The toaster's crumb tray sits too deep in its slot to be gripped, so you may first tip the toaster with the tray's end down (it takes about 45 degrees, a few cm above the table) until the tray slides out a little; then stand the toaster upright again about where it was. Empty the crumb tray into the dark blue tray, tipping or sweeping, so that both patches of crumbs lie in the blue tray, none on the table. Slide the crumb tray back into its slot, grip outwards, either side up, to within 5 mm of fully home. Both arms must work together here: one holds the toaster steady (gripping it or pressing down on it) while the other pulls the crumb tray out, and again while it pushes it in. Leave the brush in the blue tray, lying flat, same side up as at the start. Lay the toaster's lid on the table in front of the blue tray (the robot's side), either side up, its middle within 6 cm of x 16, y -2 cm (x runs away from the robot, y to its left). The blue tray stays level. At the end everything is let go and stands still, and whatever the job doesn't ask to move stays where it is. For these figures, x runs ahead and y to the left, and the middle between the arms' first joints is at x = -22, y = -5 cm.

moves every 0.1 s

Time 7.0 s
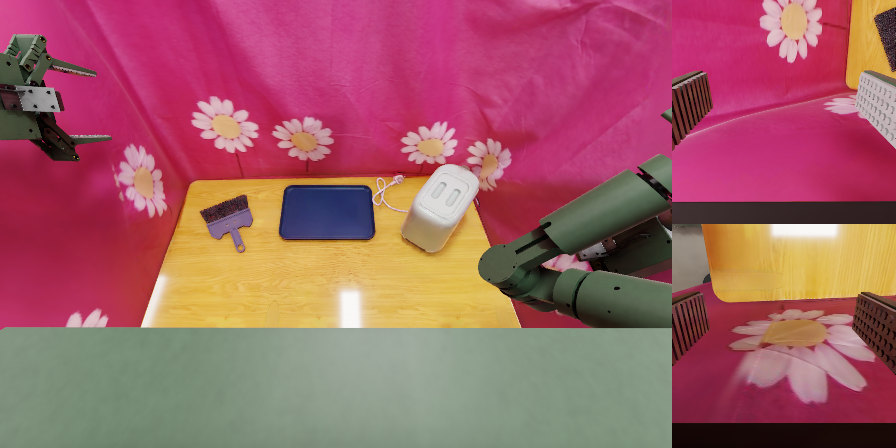C558 R609634295500600503501497600087e570608291 L402573351502562578497578438087e422484219

R501500503500499499500e499500499
R502499511500495497500e497500498
R502497522500489495500e495500496
R500496533501485492500e492500495
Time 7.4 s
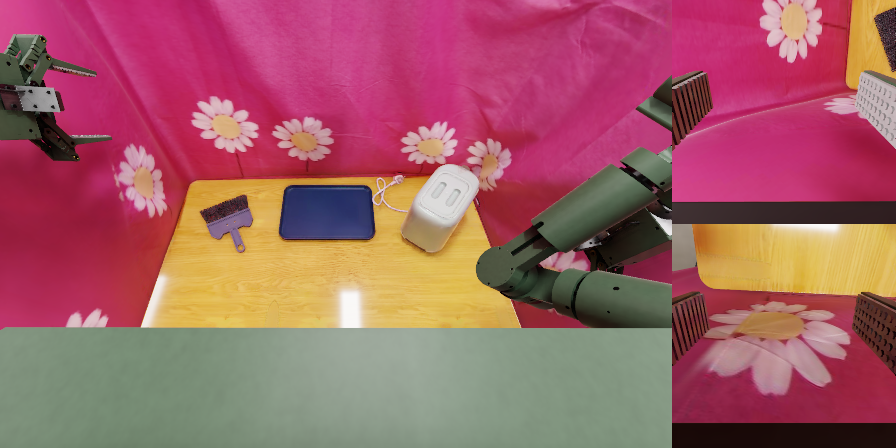C558 R610633303506600504489497599087e568608289 L402573351502562578497578438087e422484219

R495495543502482491500e490501492
R486494550503479490500e489500492
R476492555504478489500e489501490
R465492556504477489500e489500490
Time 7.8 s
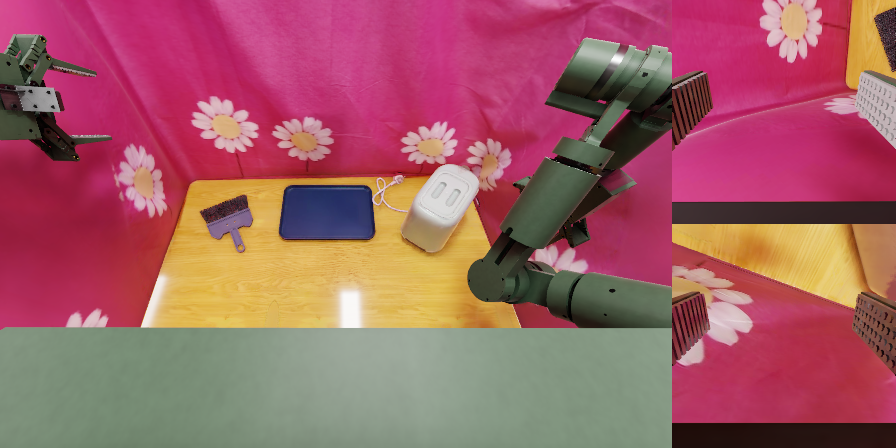C558 R603630327519597513458496590087e564608286 L402573351502562578497578438087e422484219

R455494552505477489500e489501490
R448496546505478490500e491501490
R445497539505479492500e492500492
R447499530504482493500e493500493
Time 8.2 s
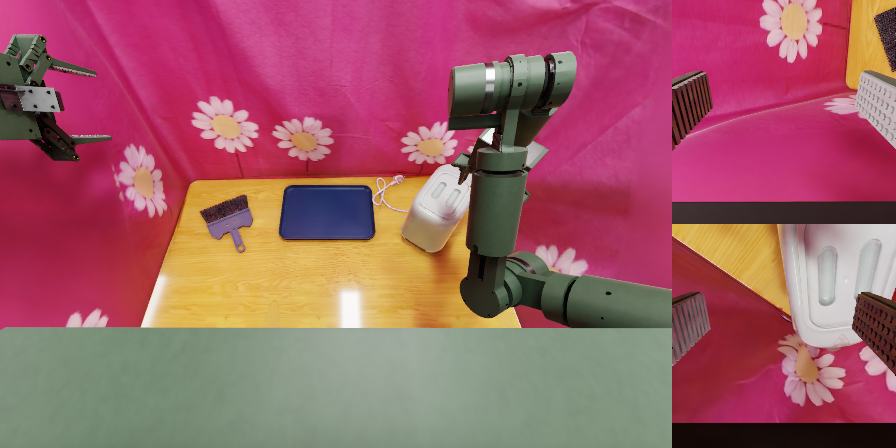C558 R580628347526592528430498572087e560609282 L402573351502562578497578438087e422484219

R453501521503486494500e494500494
R464501513503490496500e496500495
R480501506501494498500e498501497
R493501501e499500499
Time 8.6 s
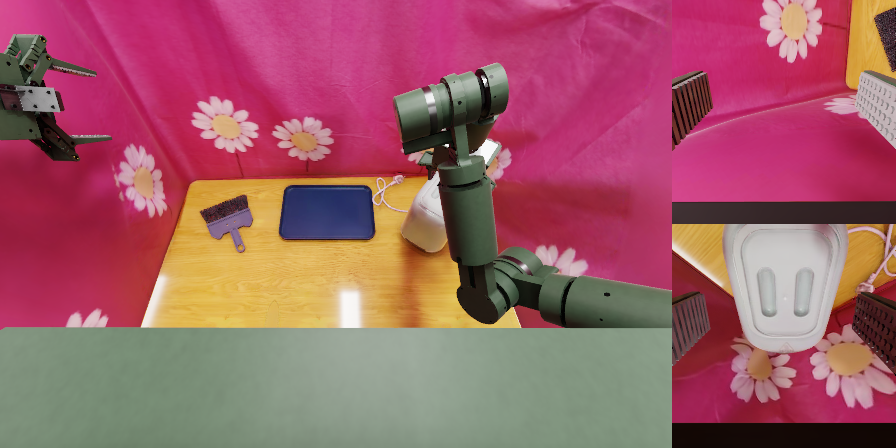C558 R568629352527590534421500562087e558608280 L402573351502562578497578438087e422484219

hold
hold
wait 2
R502504503500500500485
R504509505500500500485
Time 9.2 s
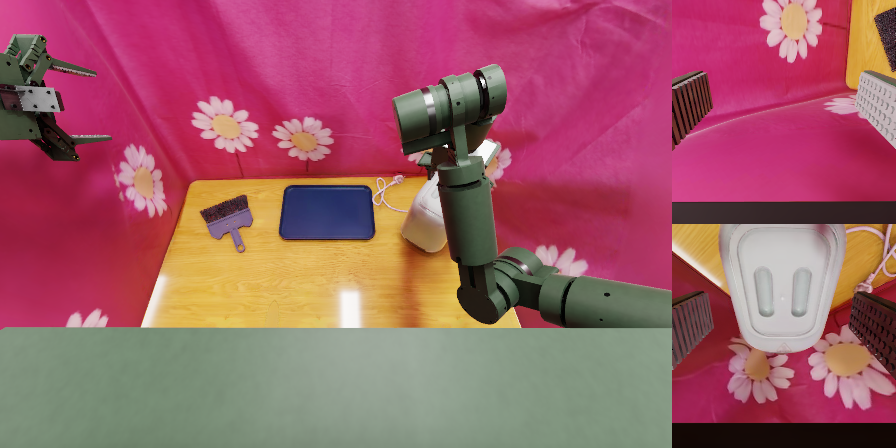C558 R568630353527590535421500562077e559609280 L402573351502562578497578438087e422484219

R505511505500500500469
R505511506500500500482
R505511506500501500490e509506502
R504511506e509506501
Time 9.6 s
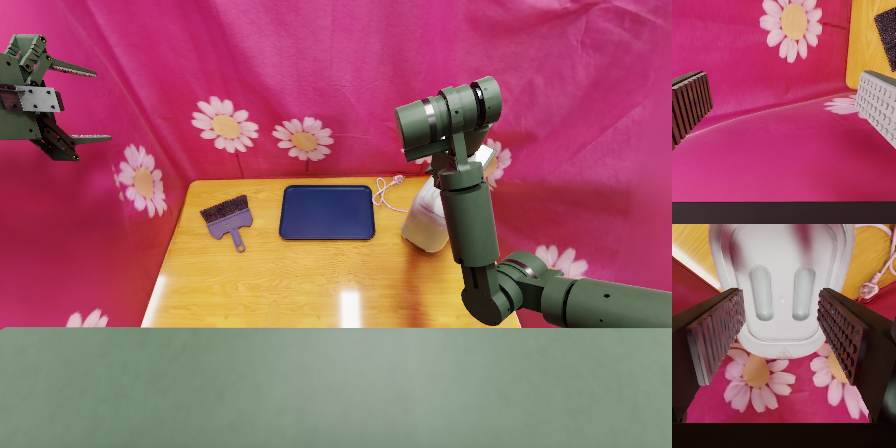C558 R570635355527590535422499562049e561611280 L402573351502562578497578438087e422484219

R505511506500500500484
R505511506500500500484
R505511506500500500488
R505512505
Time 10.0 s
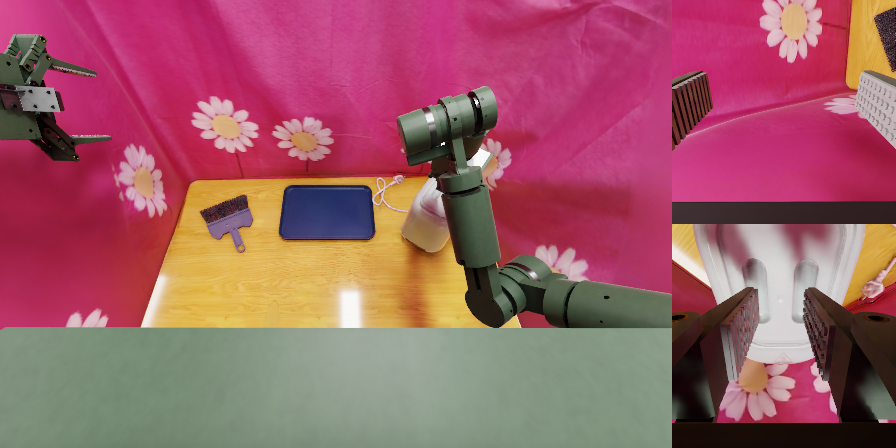C558 R572639358527590535421499562030e564613280 L402573351502562578497578438087e422484219

R503507503
R503507503
R504511505
R504512504e497503494
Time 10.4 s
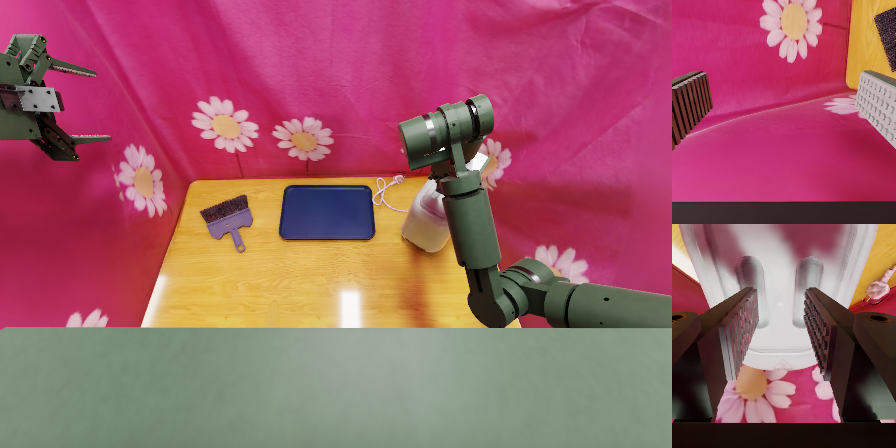C558 R573643360527590535421499562031e565615279 L402573351502562578497578438087e422484219

R504511504e495502494
R502507502
R502506501
R502508502
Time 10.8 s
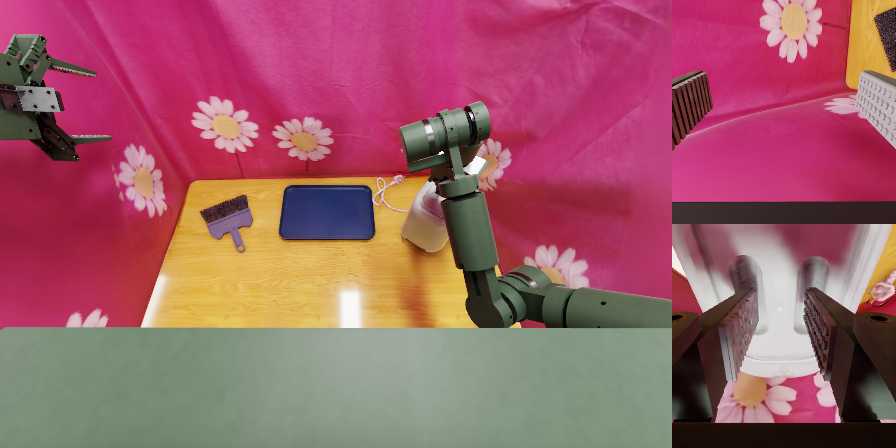C558 R574647362527590535421499562031e564616277 L402573351502562578497578438087e422484219

R502506502
R501503501
hold
hold
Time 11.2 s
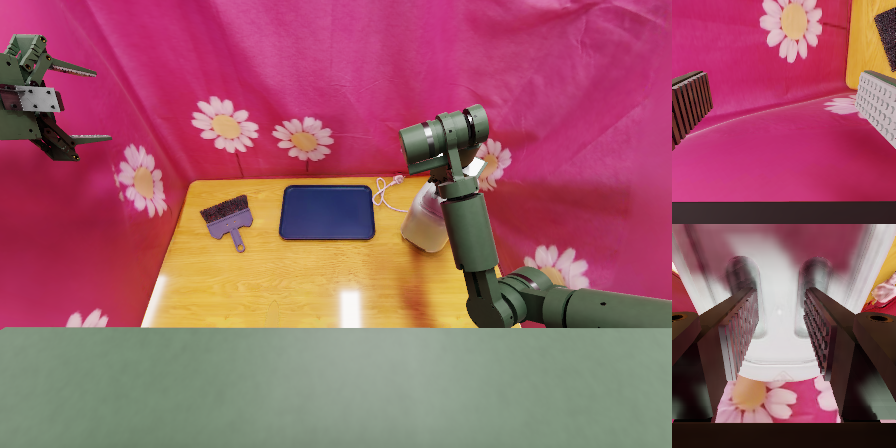C558 R575648362527590535421499562031e564616277 L402573351502562578497578438087e422484219

hold
hold
R500500500500500500484
R500500500500500500484
R500500500500500500489
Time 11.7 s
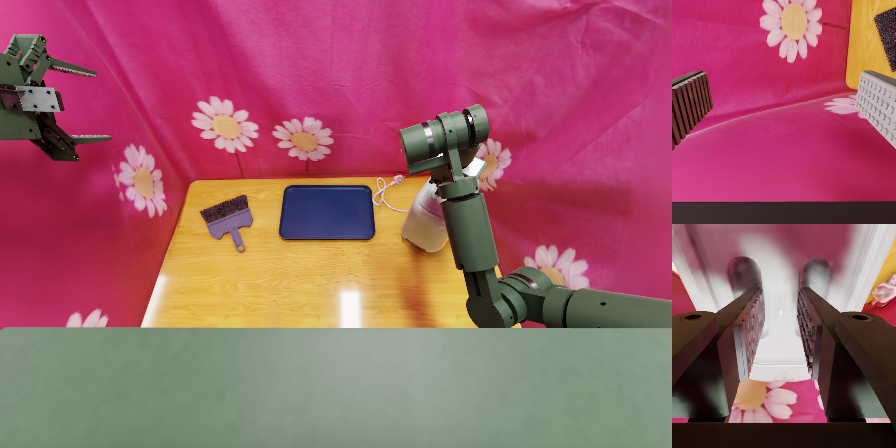C558 R575648362527590535421499562022e564616277 L402573351502562578497578438087e422484219

R500500500500500500494
R500500500500500500494
R500500500500500500494
R500494500500500500504
R500488500
R500487501500500500490
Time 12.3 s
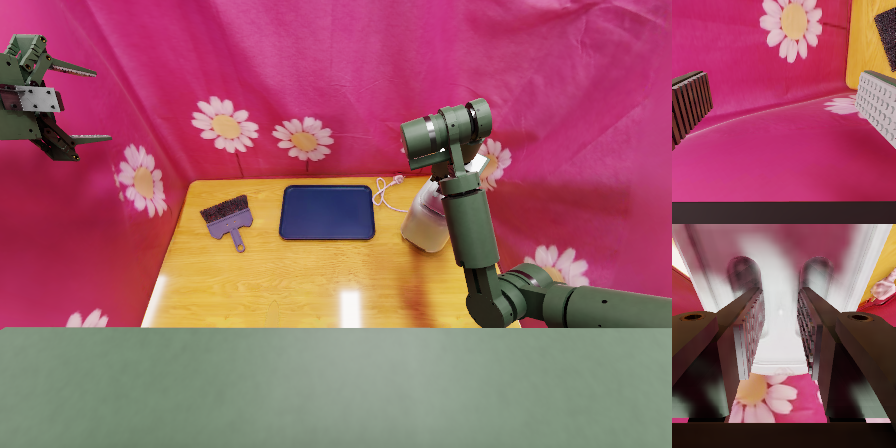C558 R575645362527590535422499562022e564615278 L402573351502562578497578438087e422484219

R500487501500500500504
R500486500
R500486500
R500493501500500500490
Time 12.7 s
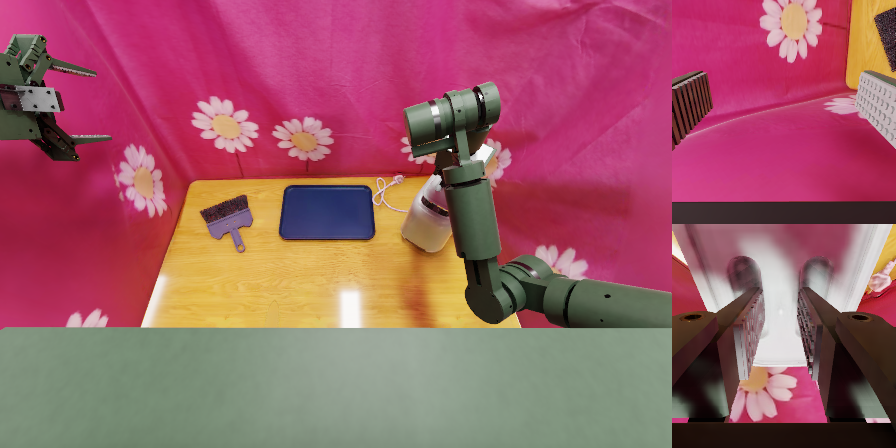C558 R575640362527590534422500562022e563612281 L402573351502562578497578438087e422484219

hold
R500499500500500500504
hold
hold
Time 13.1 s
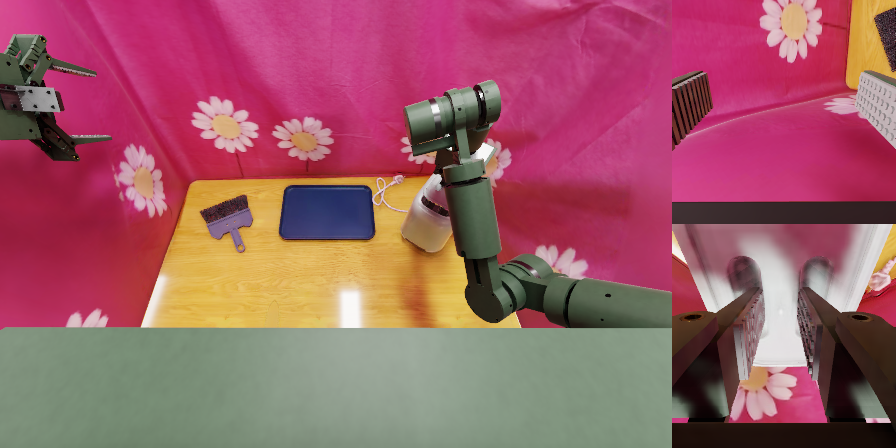C558 R575639362527590534422500562022e562612281 L402573351502562578497578438087e422484219

hold
R468501505502490500500e494500495
R408501510504473501500e484497488
R399501504503472501490e483495489
R452500498501487500490e492497495
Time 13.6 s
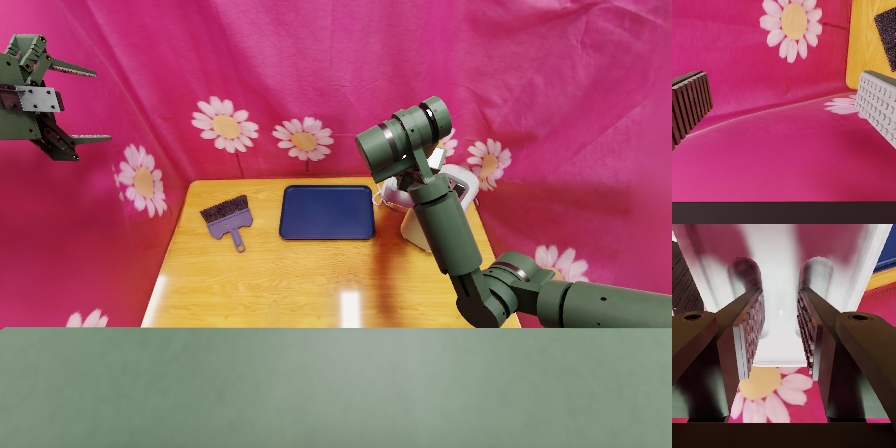C558 R544640365514589544407497536022e558611278 L402573351502562578497578438087e422484219

R493500499500498500504
hold
hold
R500500500500500500490
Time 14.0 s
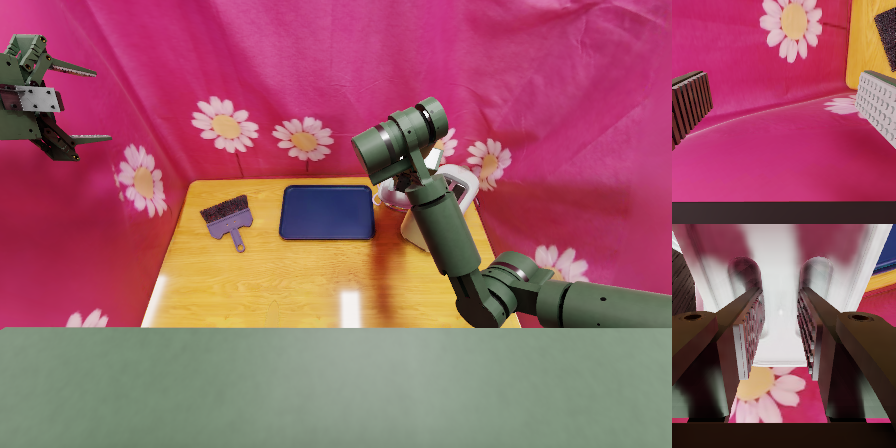C558 R543640365513589544406497535022e558611277 L402573351502562578497578438087e422484219

R494505498500498499490e501504496
R478521491500492498504e502511487
R458541480500484497500e503521476
R442556465499479496490e504525467
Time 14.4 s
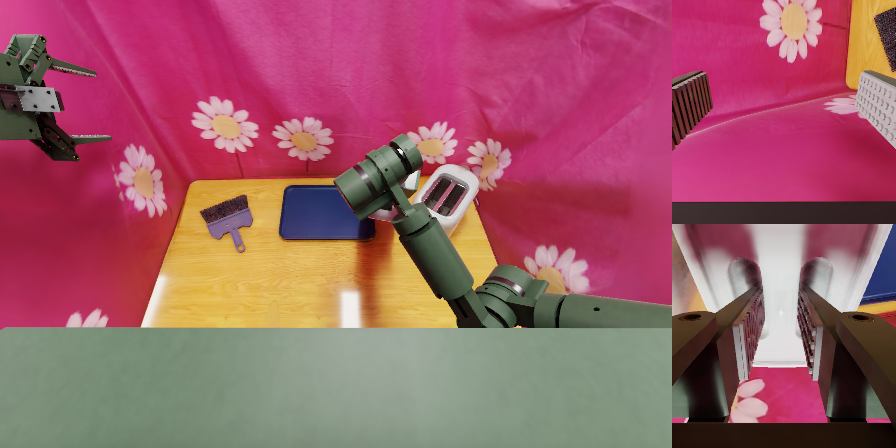C558 R529652359508588547402500518022e559617270 L402573351502562578497578438087e422484219

R431563449498476497490e505526461
R428562436497475499504e505523459
R433554430497476500500e505519461
R447541436497481501490e505514468
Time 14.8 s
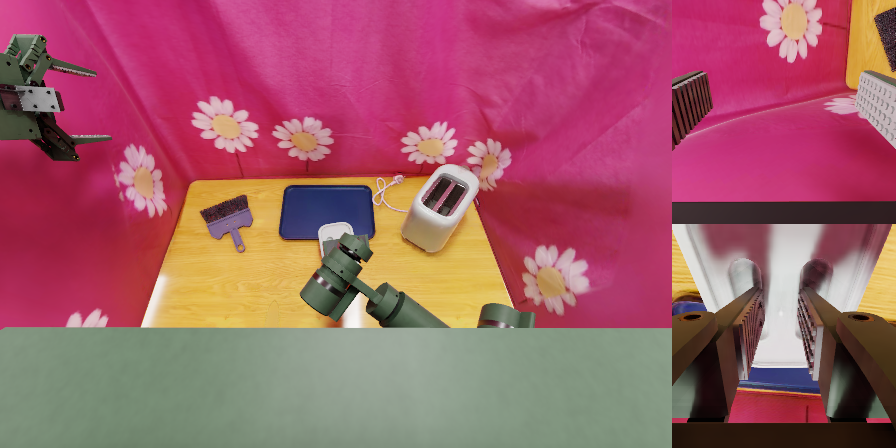C558 R499676333492589544402501481022e560626254 L402573351502562578497578438087e422484219

R469524459498489502490e503508480
R489509485499496501490e501503492
R499502497
hold
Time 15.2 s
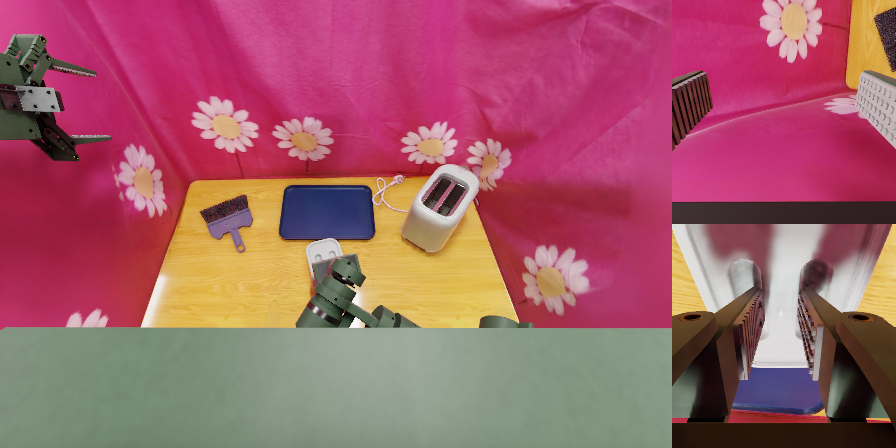C558 R494681325488590542403499475022e561627249 L402573351502562578497578438087e422484219

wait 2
R500504500
R500509500
R501510500e494500486
R501509500e492499483
